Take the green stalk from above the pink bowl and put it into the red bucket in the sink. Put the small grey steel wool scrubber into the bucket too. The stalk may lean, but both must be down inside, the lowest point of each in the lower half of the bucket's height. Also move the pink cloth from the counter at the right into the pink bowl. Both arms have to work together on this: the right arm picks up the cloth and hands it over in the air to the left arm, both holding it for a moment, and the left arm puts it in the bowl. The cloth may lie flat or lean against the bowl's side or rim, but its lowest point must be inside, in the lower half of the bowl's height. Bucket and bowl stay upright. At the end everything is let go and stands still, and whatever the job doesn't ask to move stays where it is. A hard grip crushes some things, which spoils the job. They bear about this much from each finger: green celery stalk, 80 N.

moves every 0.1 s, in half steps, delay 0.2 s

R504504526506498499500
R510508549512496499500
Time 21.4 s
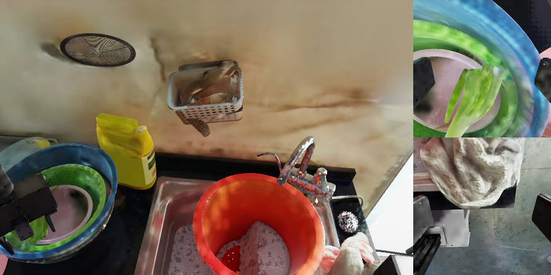C544 R609676308500600500599500490086e644649282 L404677344498600500423499436086e352621309

R515512581520496498500
R519514609528494498500e509500489
R520516615530496499500e505506490
R520518613528496500500
R520524613526494498500
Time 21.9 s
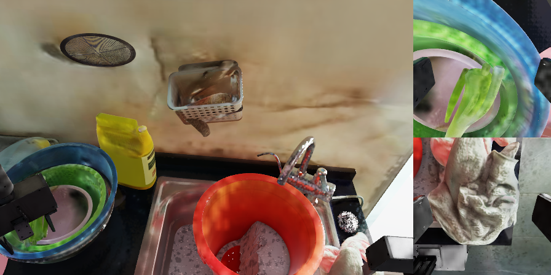C544 R612679329500598519600501494086e645650281 L404677344498600500423499436086e352621309

R520526613526494498500
R519532601522496498500
R518538589520496498500e486526495
R512532567514496499500e488522497
R508526547508498499500
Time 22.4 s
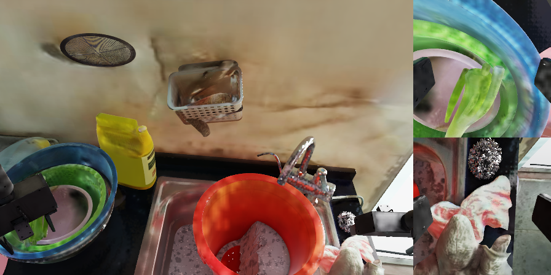C544 R618688362500590543600500499086e644654279 L404677344498600500423499436086e352621309

R504512524
R500502504
hold
hold
hold
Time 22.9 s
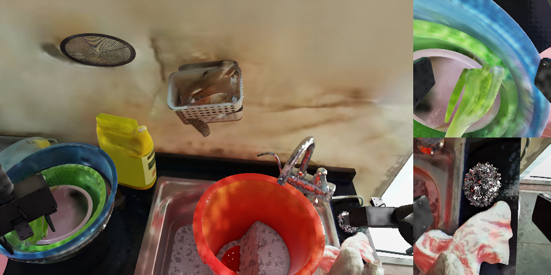C544 R618691368500588547600501499086e642657279 L404677344498600500423499436086e352621309

hold
R499518512500508500500
R498536524500514500500
R497554536500518500500
R500568544500520500500
R499558534500512500500
R500544524
R501532516
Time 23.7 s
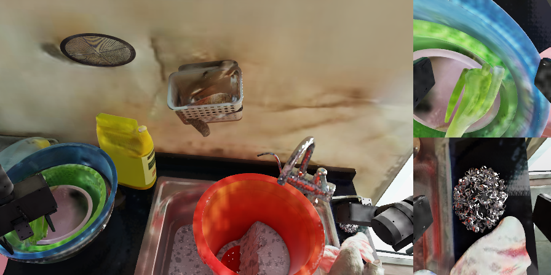C544 R618705377507589546599500485086e636660282 L404677344498600500423499436086e352621309

R501522510
R501510506500500500495
R500502502500500500495
R500500500500500500490
R500500500502500500490
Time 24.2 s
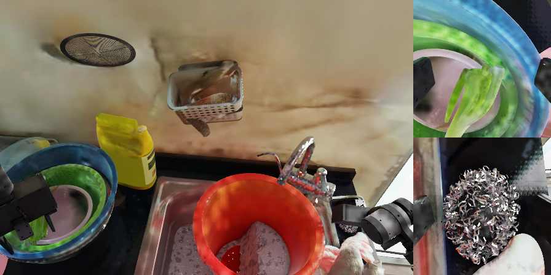C544 R619710379507589546599501484082e634661282 L404677344498600500423499436086e352621309

R500500500500500500490
R500500500500500500490
R500498500502500500490
R500500500500500500490
R500502500500500500490
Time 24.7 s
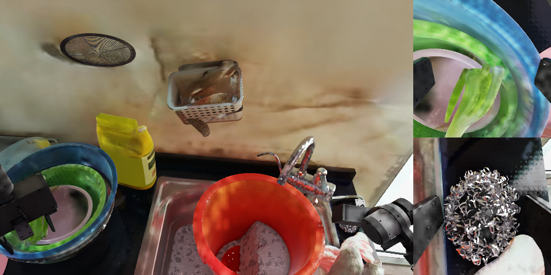C544 R618710380507588547599501485065e634661282 L404677344498600500423499436086e352621309

R500500500500500500490
R500498500500500500490
R500500500500500500490
R500502500500500500490
R500500500500500500490
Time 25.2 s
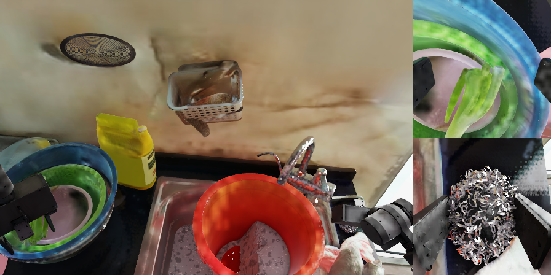C544 R619710380507588547599501485046e634661282 L404677344498600500423499436086e352621309

R500500500500500500490
R500500500500500500490
R500500500500500500490
R500500500500500500490
R500500500500500500495
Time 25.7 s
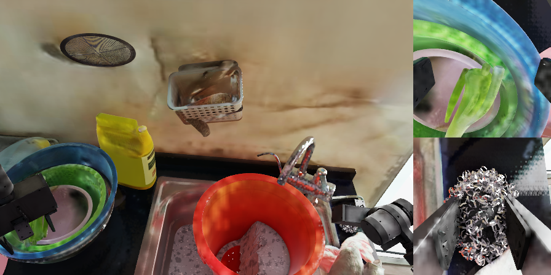C544 R618710380507588547599501485031e634661282 L404677344498600500423499436086e352621309

R500500500500500500495
R500500500500500500495
R500500500500500500505
hold
hold
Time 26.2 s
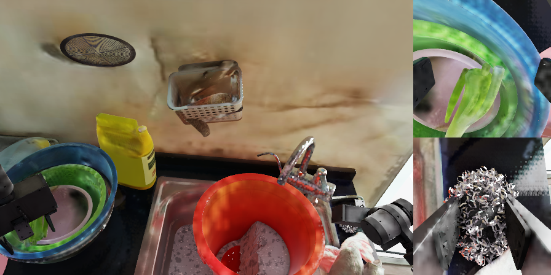C544 R618710380507588547599501485031e635661282 L404677344498600500423499436086e352621309

R501480492
R503458484
R503436466
R502420450
R503424446
R503434444
R502450456
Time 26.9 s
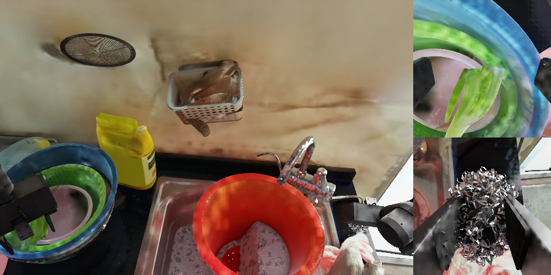C544 R619693369507588547599500485031e639658281 L404677344498600500423499436086e352621309

R501464470
R501482486e494506503
R500496498e490510503
hold
hold
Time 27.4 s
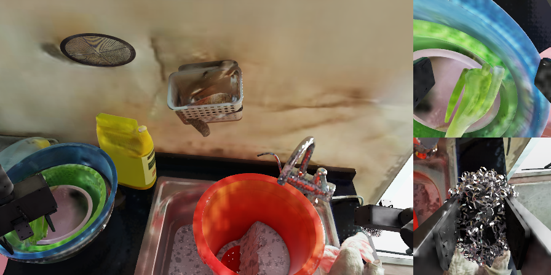C544 R619684362507588547599501485031e641657280 L404677344498600500423499436086e352621309

hold
R483484487498498502500
R466468473496494502500
R440446459496490502500
R419432449494488505500
R402442456494486505500
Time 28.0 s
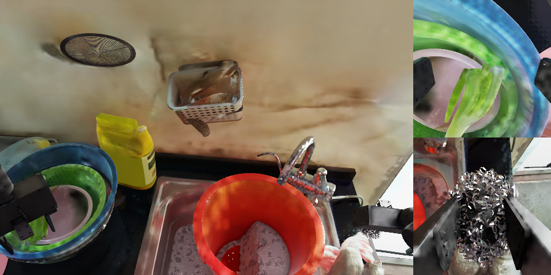C544 R612678357504589545599501488031e637656284 L404677344498600500423499436086e352621309

R391454467494486505500e423488561
R382472478496486504500e409494558
R374486487496488504500
R373492491494488503500
R373494491494486503500
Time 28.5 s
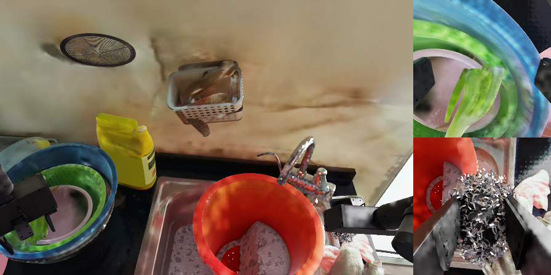C544 R585668349495591540600506499031e622652296 L404677344498600500423499436086e352621309

R377502493494488503500
R381510494494490503500
R400536505494490503500e428514502
R417560513494492501500e443528491
R445578519494496499500
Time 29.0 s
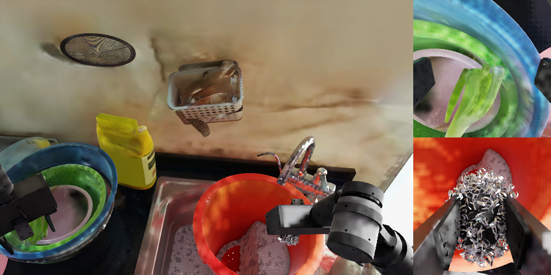C544 R550671347488593534599509509031e601650303 L404677344498600500423499436086e352621309

R472586523494496499500
R490588523494500497500
R498586524494502497500
R500586524496500496500
R500586524496500496500
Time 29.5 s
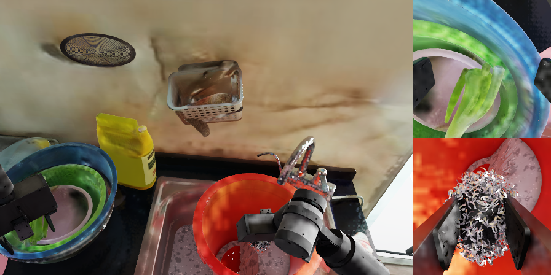C544 R542691353490595528599508511031e595656300 L404677344498600500423499436086e352621309

R500586526496500498500
R500586526496500496500
R502586524494500497500
R500586524494500497500
R498584524
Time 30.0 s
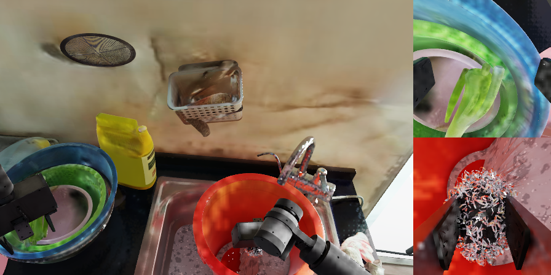C544 R543715360493597524599505511031e594661296 L404677344498600500423499436086e352621309

R498582524496500498500
R500574518
R500500500500500500500
R500500500500500500500
hold
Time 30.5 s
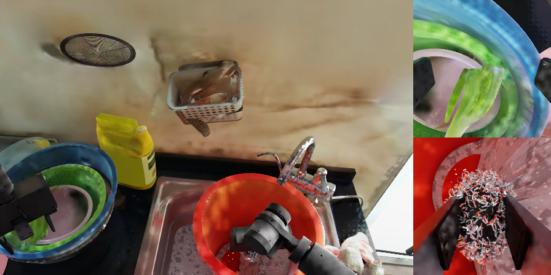C544 R543727363495598521600503509031e590662295 L404677344498600500423499436086e352621309

hold
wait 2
R500510502
R499520506
R497532508
R500500500
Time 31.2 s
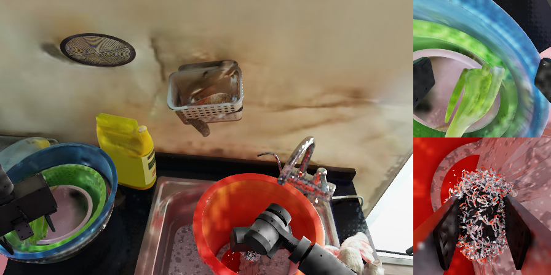C544 R543728363496598521600502509031e590663295 L404677344498600500423499436086e352621309

R500500500500500500500
R494496501
R496498500
hold
hold
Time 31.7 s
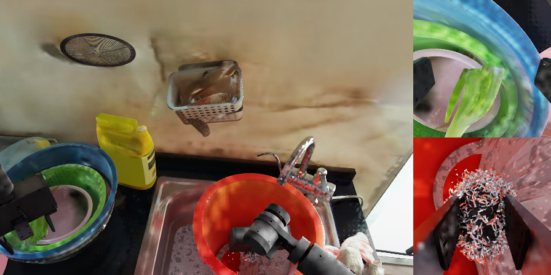C544 R543728363495598521600503508031e589663295 L404677344498600500423499436086e352621309

R498494500500510502500
R494488501500520504500
R490486501501532506500
R486484501499540508500
R484490501499542510500
R486496501501544508500
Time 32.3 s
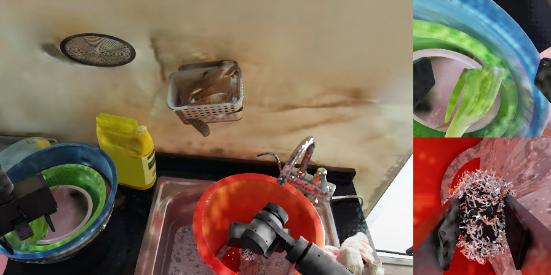C544 R540725363495597522598508484031e587662295 L404677344498600500423499436086e352621309

R486498499501542508500e494492505
R486500499501542510500e497490506
R488500501499542508500
R486500501499542508500
R486500501501542508500
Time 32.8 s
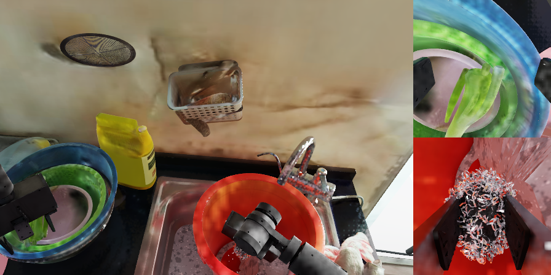C544 R537724363496597523584516448031e584661296 L404677344498600500423499436086e352621309

R486500499501542508500
R484500499499542510500e490490505
R486502501499542510500e493486507
R488504503501544508500
R486508501501544508500
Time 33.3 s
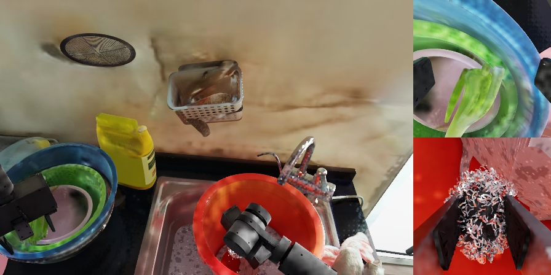C544 R534724364498597524553521418031e579660295 L404677344498600500423499436086e352621309

R484524501501536508500
R486538503501528506500e484492499
R490546503498520504500e488490501
R492550503498514502500
R496546500500506500500
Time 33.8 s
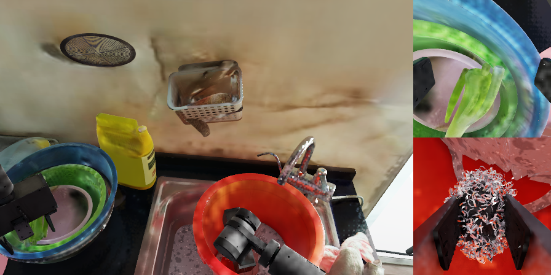C544 R530732364500597524519524405031e574659294 L404677344498600500423499436086e352621309

R496538500
R500530500
R500520500
R500510500500500500530
R500502500500500500530
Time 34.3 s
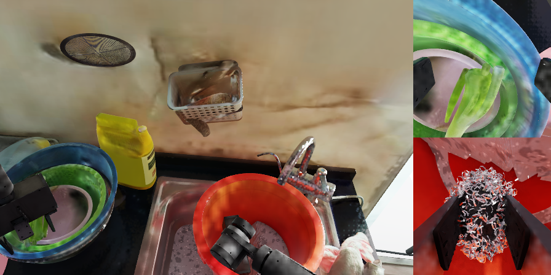C544 R530741365501597524516524404031e571659293 L404677344498600500423499436086e352621309

R500500500500500500510
hold
hold
hold
hold
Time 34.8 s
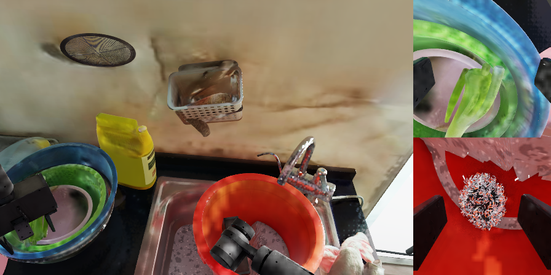C544 R530742365500597524516524404061e572658294 L404677344498600500423499436086e352622309

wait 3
R500480498
R501460494
R503436492500496502500 Le508528505
R505414490 Le511532507
R517400483502492502500
R522390474504486504500e570486522
R527386470504484504500e568480520
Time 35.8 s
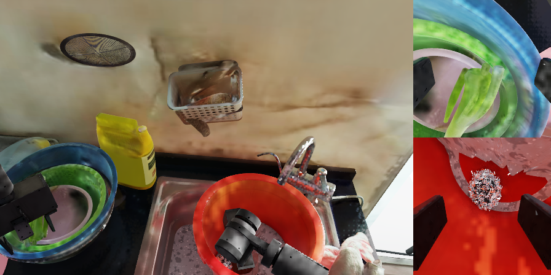C544 R530725362498597524519524405061e579657297 L403678344498600500423499436086e353624309

R529384467504480502500
R525384464508474503517 Le508520503
R521384460510470503517 Le506520503
R525386460514466501500
R524386458516462501500e518490504
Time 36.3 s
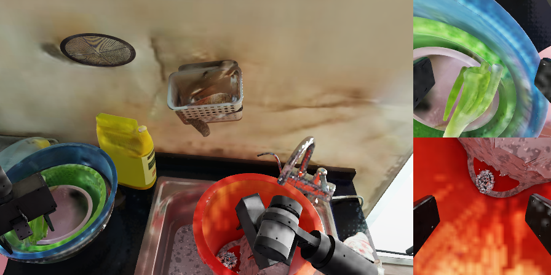C544 R536693353490595529537531412076e595653301 L403677344498600500423499436086e353626309

R559410463512468497500e524502498
R590434470510474495500
R611468484505484492500
R624494493501492488500
R628504495499494486500e558520475
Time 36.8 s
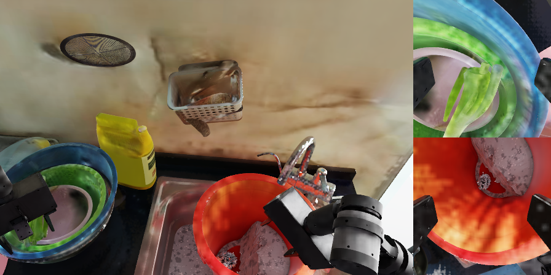C544 R556669343483592535563538432078e608651301 L403677344498600500423499436086e354626310

R626506497499496488500e556520471
R625512503499498488500 L497496506503506506493
R627516507497498486500 L495494510505512510493
R622528520495498484500 L494490519510520517500
R617538530493498485500 L490488525512526523500e532512525
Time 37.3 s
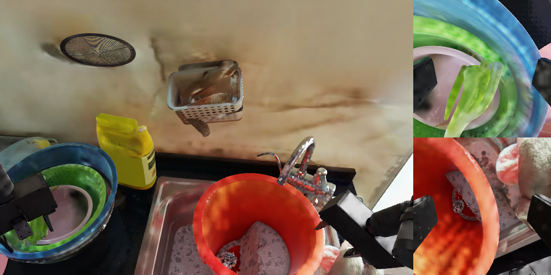C544 R587671343493594534570529435078e624653295 L403677345496600501421497438082e355627311

R606550543487500485500 L488486525512528523500e534518523
R595560554485500485500 L490488525512528523500
R583560555485500485500e495496506 L490488525512524521500
R573558554487502485500e479494518 L490488523512522521500
R552544542489502491500 L493490517507518515500e523526510
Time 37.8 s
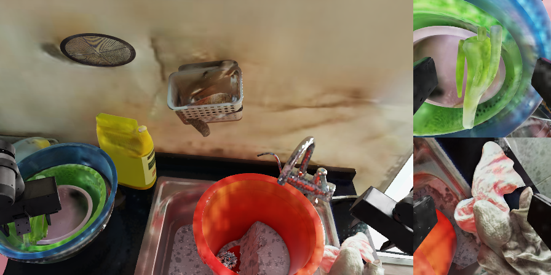C544 R615684354506597523575511435078e635651289 L400674351477596515410485458081e362628316

R539530531491500493500 L495492512505514510500e521532508
R517514517 L498500504503506506500
R502502504
hold
hold
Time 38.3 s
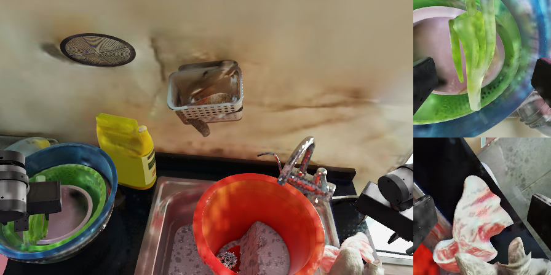C544 R626693362513598516575500434078e632649293 L398672354469592524408477469081e365632317

hold
L504512498500500500493
L506526497500500500493
L504542496
L504554496
L498550500
L492540505e483512485
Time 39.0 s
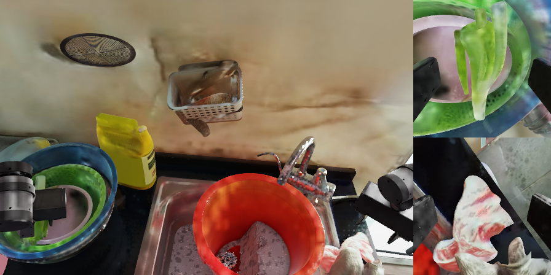C544 R626693362513598516575500434078e632649293 L400679354469592524408477469075e365635317

L491528507e489516489
L492518505
L498510502502500500493
L498504500500500500493e502512496
L498500500500500500486
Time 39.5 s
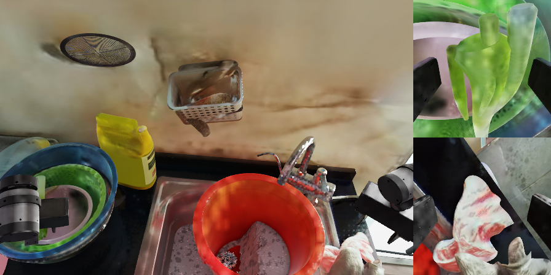C544 R626693362513598516575500434078e632649293 L398687355469592525408477469071e363639314

L500500500500500500486
L500500500500500500486
L500500500500500500486
L500500500500500500486
L500500500500500500486
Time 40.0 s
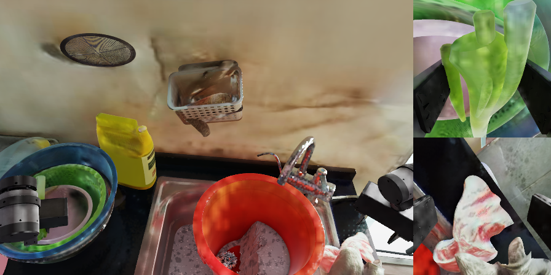C544 R626693362513598516575500434078e632649293 L397687355469592524408477469047e363640314

L500500500500500500487
L500500500500500500489
L500500500500500500493
L500500500500500500493
L500500500500500500493
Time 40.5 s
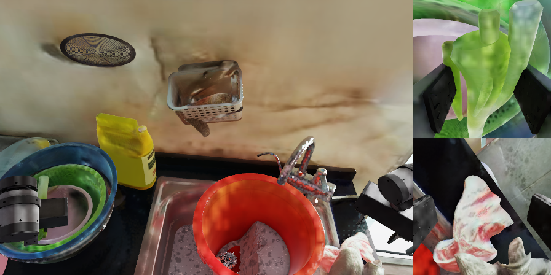C544 R626693362513598516575500434078e632649293 L397687355469592525408477469042e363640314

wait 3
L502476502500500496490
L505452506499500494490
L507430509499500492490
L507414511499498488490
L507426509499498490490
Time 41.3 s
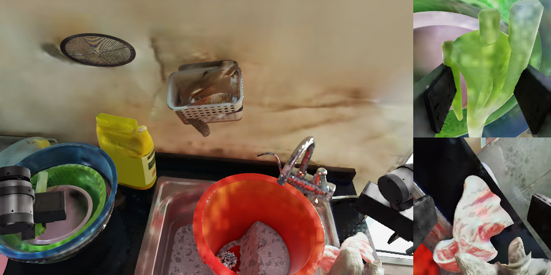C544 R626693362513598516575500434078e632649293 L398678356473593524407481469042e364636315

L505446508499500494490
L502474504
L502494502
hold
hold
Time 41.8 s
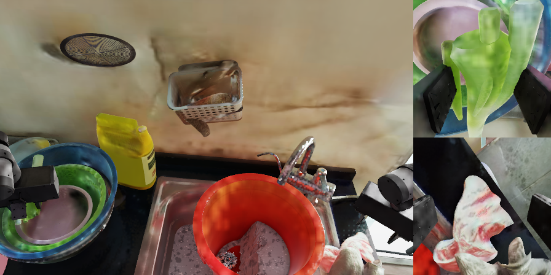C544 R626693362513598516575500434078e632649293 L399666358478595524406486468042e365629318

hold
L522486496501494492490
L546470494503490484490
L576452491502484474490
L599440487503478466490
L609444488503476464490
L614450490501476466490
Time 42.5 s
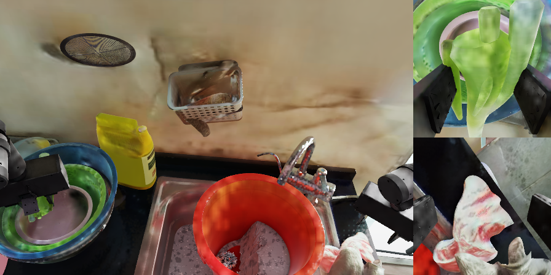C544 R626693362513598516575500434078e632649293 L415657356493597523410504456042e373626322

L618460492501476466490
L620468494501476468490
L620472494499474468490
L622472493499474468490
L622476495497474468490
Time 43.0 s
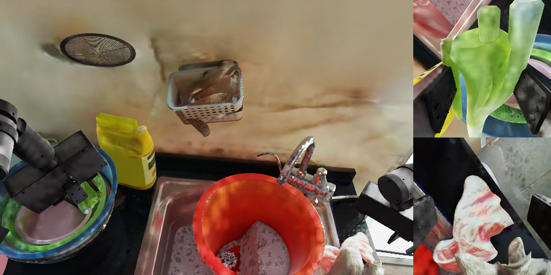C544 R626693362513598516575500434078e632649293 L447647354519595526431531435042e390624327

L622478497495474468490e593522504
L620480498491474469490e596524500
L620482496485474469490
L616484498483474469490
L612486498481474470490
